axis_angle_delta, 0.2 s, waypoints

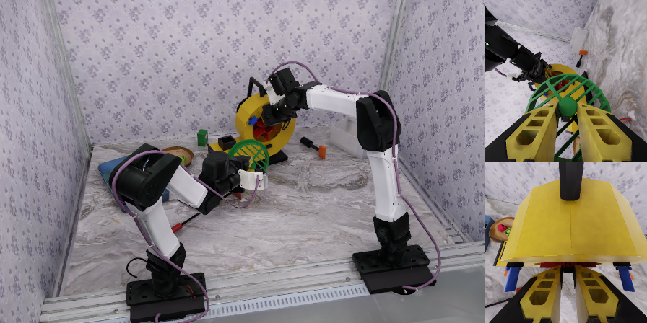R 485 -64 212, 70 20 -69, 29 -96 2, 12. L 286 37 178, 72 -68 -16, -27 -5 -96, 22. Camera -735 226 941, 80 -13 -58, -16 -99 0

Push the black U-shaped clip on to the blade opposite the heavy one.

right position: 0.3 0.1 0.1; rotation: 0.28 -0.87 -0.40 1.3; gripper: 2.6
left position: 0.0 0.0 0.0; rotation: -0.81 -0.58 -0.08 0.1; gripper: 0.0
